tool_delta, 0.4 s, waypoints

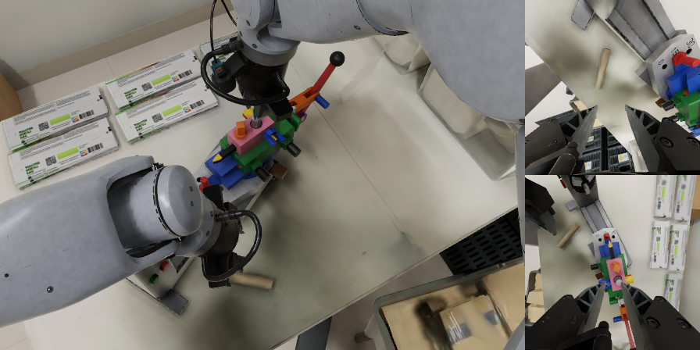R -15 571 407, -14 99 4, -48 -11 87, 23. L -27 663 219, 36 93 12, -10 -9 99, 43. Camera 809, 0 89 46, 100 0 0

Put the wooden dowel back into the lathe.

R478486483493513461501 L541471591519523530501
